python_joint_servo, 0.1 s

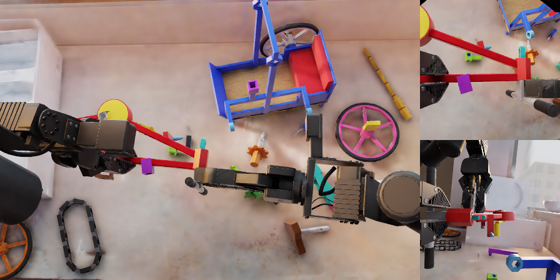R joints -35 -46 70 -94 -117 27 25, 354 60 144, 13 99 -7, 11 -9 -99, 18. L joints -23 57 -34 -125 -16 38 -79, 387 198 139, 7 -35 -93, -99 11 -11, 12. Camera 159 0 909, 32 6 -94, 2 -100 -6
right.servo_j([-0.604, -0.803, 1.219, -1.649, -2.048, 0.474, 0.439])
right.gripper.move(0.018)
left.servo_j([-0.393, 0.989, -0.592, -2.177, -0.276, 0.663, -1.373])
left.gripper.move(0.012)

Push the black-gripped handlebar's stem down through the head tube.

right.servo_j([-0.610, -0.801, 1.217, -1.646, -2.059, 0.482, 0.430])
right.gripper.move(0.031)
left.servo_j([-0.393, 0.989, -0.592, -2.178, -0.276, 0.664, -1.372])
left.gripper.move(0.000)
